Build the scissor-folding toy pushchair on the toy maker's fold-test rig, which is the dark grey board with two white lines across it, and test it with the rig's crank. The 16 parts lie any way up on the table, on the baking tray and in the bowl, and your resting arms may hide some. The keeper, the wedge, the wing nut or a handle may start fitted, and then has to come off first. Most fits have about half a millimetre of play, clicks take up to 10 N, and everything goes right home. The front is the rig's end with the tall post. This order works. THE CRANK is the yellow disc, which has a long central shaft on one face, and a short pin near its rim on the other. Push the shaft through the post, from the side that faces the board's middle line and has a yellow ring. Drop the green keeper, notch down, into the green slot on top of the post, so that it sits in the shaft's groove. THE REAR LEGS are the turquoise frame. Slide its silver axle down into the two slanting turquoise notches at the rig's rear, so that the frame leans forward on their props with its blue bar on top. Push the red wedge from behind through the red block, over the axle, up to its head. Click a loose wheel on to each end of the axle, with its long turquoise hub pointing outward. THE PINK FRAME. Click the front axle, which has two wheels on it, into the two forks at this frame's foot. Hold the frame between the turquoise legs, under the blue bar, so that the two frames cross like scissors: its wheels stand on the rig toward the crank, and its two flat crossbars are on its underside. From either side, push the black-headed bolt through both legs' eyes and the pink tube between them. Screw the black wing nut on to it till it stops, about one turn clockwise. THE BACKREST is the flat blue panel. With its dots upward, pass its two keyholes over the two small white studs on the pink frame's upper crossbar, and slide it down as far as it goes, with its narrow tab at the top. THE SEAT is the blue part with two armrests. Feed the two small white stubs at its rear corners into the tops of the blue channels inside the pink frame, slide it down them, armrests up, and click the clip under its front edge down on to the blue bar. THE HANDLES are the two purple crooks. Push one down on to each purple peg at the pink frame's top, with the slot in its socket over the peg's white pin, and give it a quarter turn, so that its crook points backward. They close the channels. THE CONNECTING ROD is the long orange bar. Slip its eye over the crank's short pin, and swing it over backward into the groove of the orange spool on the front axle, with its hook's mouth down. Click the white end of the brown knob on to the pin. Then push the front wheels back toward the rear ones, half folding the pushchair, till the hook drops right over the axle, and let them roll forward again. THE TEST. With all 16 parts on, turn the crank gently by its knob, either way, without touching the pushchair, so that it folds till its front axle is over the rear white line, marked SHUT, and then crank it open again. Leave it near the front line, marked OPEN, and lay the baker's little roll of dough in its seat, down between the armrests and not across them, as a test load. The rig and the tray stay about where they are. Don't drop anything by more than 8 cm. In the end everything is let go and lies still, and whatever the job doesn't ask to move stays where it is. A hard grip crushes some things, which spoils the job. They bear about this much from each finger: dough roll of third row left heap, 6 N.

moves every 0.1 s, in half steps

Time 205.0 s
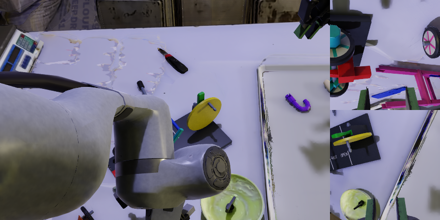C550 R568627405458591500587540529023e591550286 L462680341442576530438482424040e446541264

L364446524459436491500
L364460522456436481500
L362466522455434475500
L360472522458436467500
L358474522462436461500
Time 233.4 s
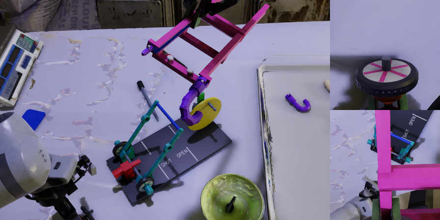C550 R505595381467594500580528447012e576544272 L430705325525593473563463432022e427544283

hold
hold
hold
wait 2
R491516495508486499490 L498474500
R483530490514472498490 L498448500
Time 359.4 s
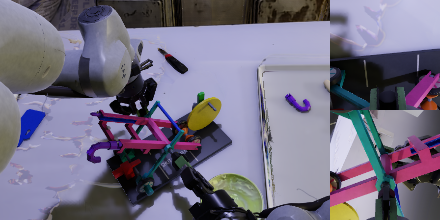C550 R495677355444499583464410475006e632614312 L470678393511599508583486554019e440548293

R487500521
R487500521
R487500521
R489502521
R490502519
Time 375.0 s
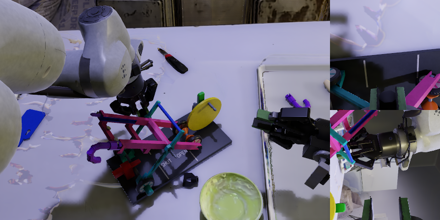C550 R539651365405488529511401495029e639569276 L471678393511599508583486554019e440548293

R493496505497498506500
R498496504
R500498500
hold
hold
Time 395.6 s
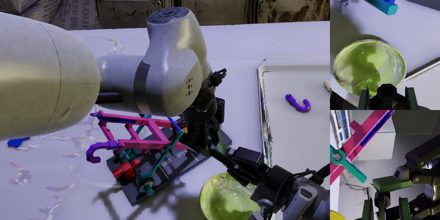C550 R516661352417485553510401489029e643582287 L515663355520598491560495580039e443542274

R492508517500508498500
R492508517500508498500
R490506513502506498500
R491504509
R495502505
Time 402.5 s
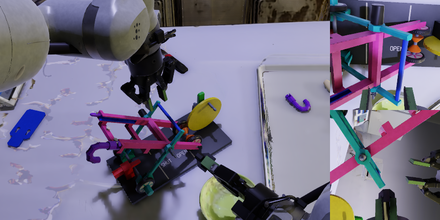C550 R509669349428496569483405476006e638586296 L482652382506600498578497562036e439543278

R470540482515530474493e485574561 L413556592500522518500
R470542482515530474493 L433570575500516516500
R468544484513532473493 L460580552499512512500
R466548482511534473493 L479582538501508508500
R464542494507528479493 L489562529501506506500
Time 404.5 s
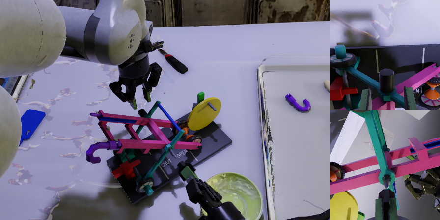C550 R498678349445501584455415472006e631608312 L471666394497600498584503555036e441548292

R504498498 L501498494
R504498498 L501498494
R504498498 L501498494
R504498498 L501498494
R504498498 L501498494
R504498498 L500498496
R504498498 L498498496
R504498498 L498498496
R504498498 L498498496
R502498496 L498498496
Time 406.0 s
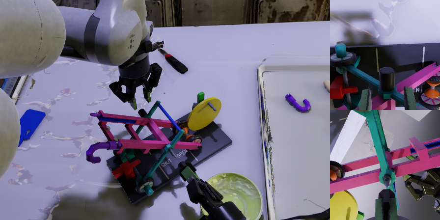C550 R499678349445501583455416471006e631607312 L471666393497600498584503555036e441548292

hold
hold
hold
hold
R500498504 L498522500
R495498507 L498542498
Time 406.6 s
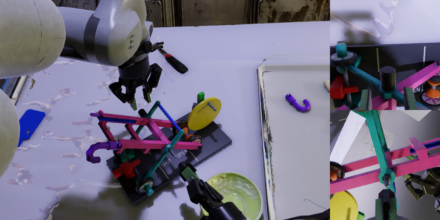C550 R499678348445501583455415471006e631607312 L471667393497600498584504555036e441548292

R493498511 L500556498
R490498515 L502566504
R488498517e504524502 L505564511
R486500520e506528503 L504562515
R485502524 L506546517
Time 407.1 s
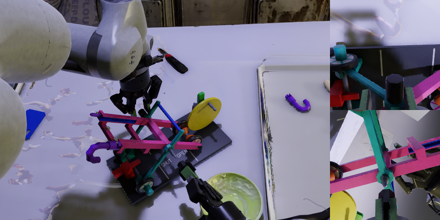C550 R498677349445500583456415471006e631606312 L470675391497600497584504555036e441549294

R483504526 L506530517
R483506522 L506520517
R486506518 L506512517
R486508516 L506512517
R486508514 L506512517
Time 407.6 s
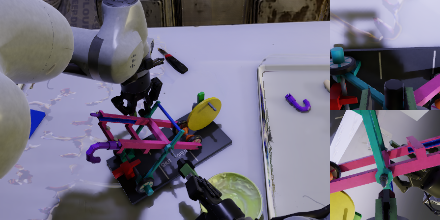C550 R498677350445500583456416470006e631606312 L470677391497600497584504555036e442549295

R486508514 L504512515
R486508514 L503510510
R489506509 L503508508
R491506505 L501502508
R494504499 L501498506
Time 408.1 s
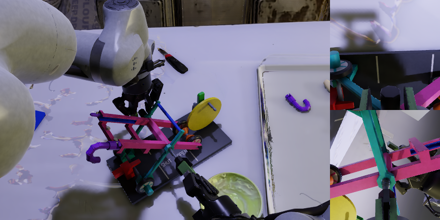C550 R497677352445501583456415472006e631609312 L471679392497600498584503555036e442550297

R498502498 L501496506
L500496502
R504500498
R506500499
R506500499
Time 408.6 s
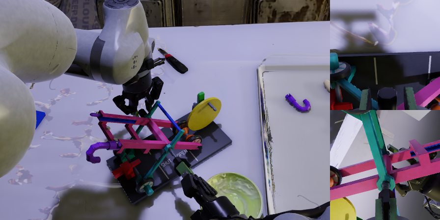C550 R496678352445501584456415472006e631611313 L471678393497600499584503555036e442550297

R506500499
R506500499
R506500499
R506500499
R504498500
R504498500
R504496500
R504496500
R502496498
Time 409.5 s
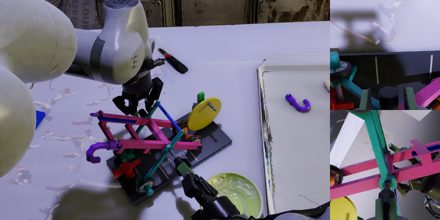C550 R496678352445501584455415472006e631611313 L471678393497600498584503555036e442550297

R502496498
R500496496
R500498496
R498498496
R498498496
R498498496 L500498500498500500464
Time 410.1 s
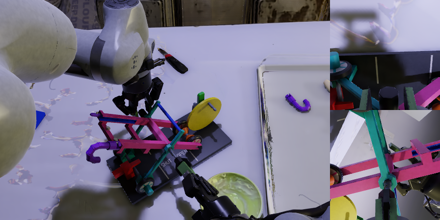C550 R496678352445501584455416471006e631610312 L471678393497600498584503555036e442550297

R500498498 L500498500498500500464
L500500500500500500464
L502500500500500500480
L502502500500500498481
L502502500500500498481
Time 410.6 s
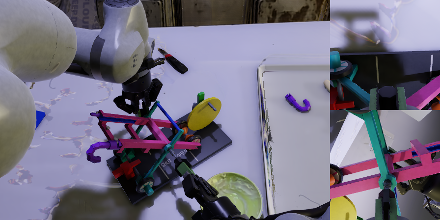C550 R496678352445501583455415471006e631610312 L470678393497600498584504555019e442550297

L502502500500500498481
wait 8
R496498500
R492498501
R489498505
R487498507
R487500511e502524502
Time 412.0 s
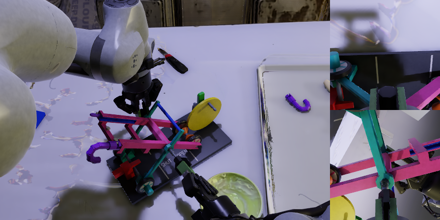C550 R496677352445500583456415471006e631610312 L471678393497600498584503555019e442550297

R486504512e504528502
R488506513
R488508513
R488510513
R488510513
R489510511
R489510511
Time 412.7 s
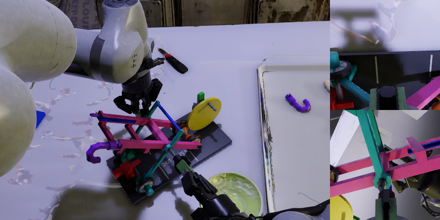C550 R496676353445500583456415470006e631610312 L471678393498600498584503555019e442550297

R489512509
R491510507
R491508505
R494506501
R498502500
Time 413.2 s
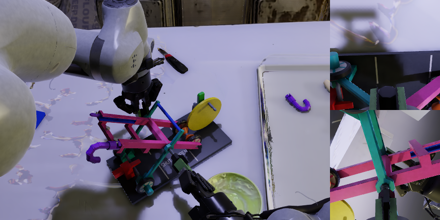C550 R495677354445500583456415471006e631613313 L471678393498600498584503555019e442550297

R500502498
R502500496
R502500496
R502500496
R502500496
R502500496
R502500496
R502498496
R502498496
R502498496
R502498496
R502498496
R502498496
R502498496
R500498500
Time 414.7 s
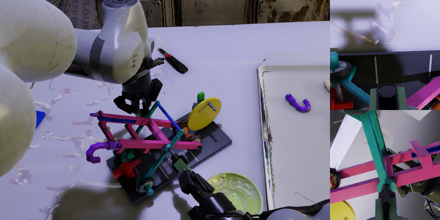C550 R494678354445501584455415472006e632614313 L471678393498600498584503555019e442550297

R500500502
R497498506
R495498509
R492498513e502516500
R490498515e502520500
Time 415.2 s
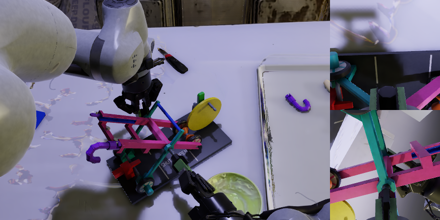C550 R494678354445501583455415471006e632614313 L471678393498600498584503555019e442550297

R490498517
R487498521
R485500522
R485500524
R485502522
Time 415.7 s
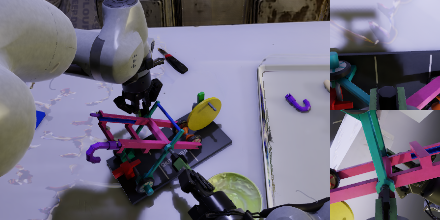C550 R494677355444501583455416471006e632613312 L471678393498600498584503555019e442550297

R487502521e500532504
R487502521e500532504
R488502519
R488502519
R490502517
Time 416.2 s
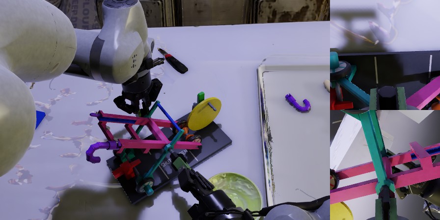C550 R494677355444501583455416471006e632614312 L471678393498600498584503555019e442550297

R490502517
R490502517
R490502517
R490502517
R493502511
R497502506
R497502506
R500502502
R502502498
R504504498
R506506501
R506506501
R504506500
R504506502
R502506502
R500504504
R497502506
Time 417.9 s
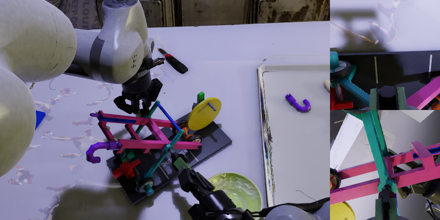C550 R494678355445502583455415472006e633615312 L471678393498600498584503555019e442550297

R497502506
R497502506
R497502506
R497500508
R499500508
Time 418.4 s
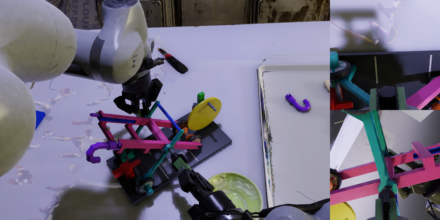C550 R494678355445502583455415472006e633616312 L471678393498600498584503555019e442550297

R499500508
R499500506
R499500506
R499500506
R499500506
R499500506
R500500504
R500500502
R500498502
hold
R498498502
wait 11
R500498500
R500498498
R502498496
R503498494
R503498494
R503498494
R503498494
R503498494
R503498494
R503498494
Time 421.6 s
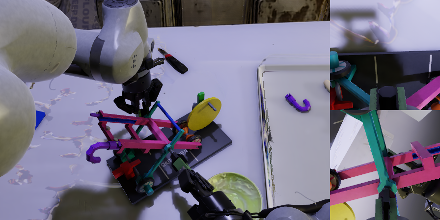C550 R494678355445501583455415471006e633617312 L471678393498600498584503555019e442550297

R503498494
R503498494
R502498496
R502498496
R502498496
R502498496
R502496496
R502498496
R502498496
hold
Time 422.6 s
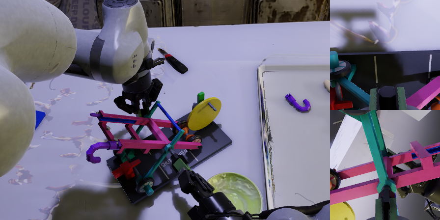C550 R494678354445501584455415471006e633617312 L471678393498600498584503555019e442550297

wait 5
R498500500
R496502502
R496502502
R496502504
R493502505
R493502507
R493502507
R491502509
R491502509
R491502509
R491502509
R491502509
R491502509
R491502509
R491502507
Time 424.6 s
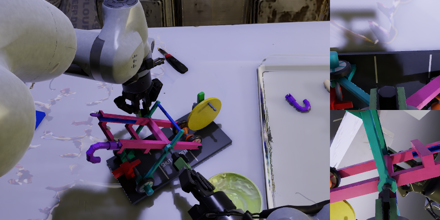C550 R494678355445500584455415471006e633617312 L471678393498600498584503555019e442550297

R490502503
R492502503
R496502502
R496502500
R498502498
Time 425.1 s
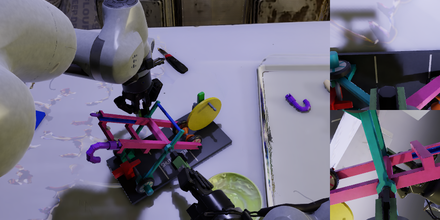C550 R494678356445500584455416470006e633617312 L471678393498600498584503555019e442550297

R498502498
R498502496
R498502496
R498502496
R498502496
R498502496
R498502496
R498502496
R498502496
R498502496
R498502496
R498502496
R498502496
R498502500
R496502504 L498500500502500496490
R495502505483500524493 L498500500505500495490
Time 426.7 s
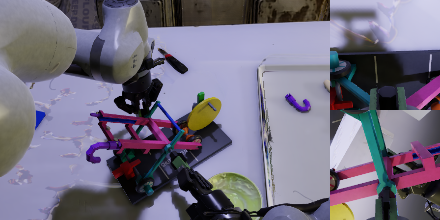C550 R493678356445501584456415472006e633618312 L471678393498600498584503555019e442550297

R495502505466500550493 L498500500505500493490
R495502505454500569493 L500500500507500491490
R497502506448500579493e527558479 L500502502507500489490
R498504504446502582493e522556480 L500502502508500487490
R497502506446502584493 L500502502508500485490
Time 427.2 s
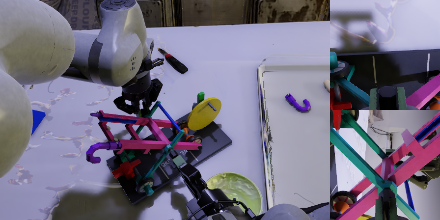C550 R493678356445502584497400501006e636624309 L471678393500600500584500554019e442550296

R497502506448500584493 L498502502508500485490
R497504506448500584493e514538486 L498502502508498485490
R499504506448500586493e512536487 L498502502508498485490
R499504506448502586493 L498502502508500485490
R499504506450500585493 L500502502508500485490
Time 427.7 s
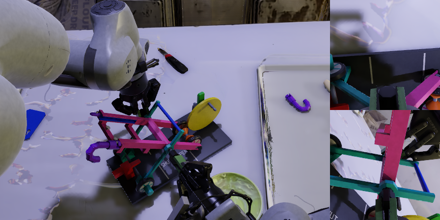C550 R493677356445503584548419534006e639630307 L471678393505600503584494554019e441549295

R499506506450500585493e510534485 L500502502508500485490
R499506506450500585493e508536485 L500500502508500487490
R499506506450502585493 L500500502510500487490
R500506504450500583493 L500500500510500487490
R500506504448500584493e508538483 L500500500510498485490
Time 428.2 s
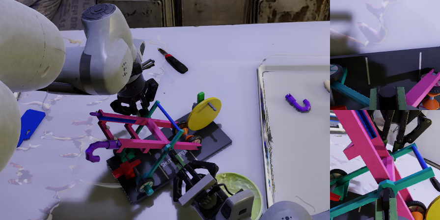C550 R492677357445502583577465553006e641634304 L471678393510599505584489554019e440548294

R500506504448502584493e508538483 L500500500510498485490
R500506504448502584493 L500500500508498487490
R500506504450502583493 L500500500508498487490
R500508504450500585493e506540481 L502500500508498487490
R500508504448502584493e504540480 L502500500508498487490
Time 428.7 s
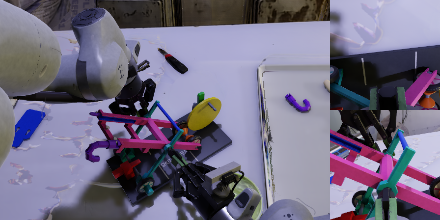C550 R493676357444502583578535551006e643640300 L471678393516598509583482553019e439548293

R500508504450502585493 L502500500510498487490
R500506504450502583493 L502500500510498487490
R500506504450502585493e502534484 L502500500510498487490
R500506502465502560493e499526490 L502500500507498491490
R500506502482502536493 L502500500505498493490
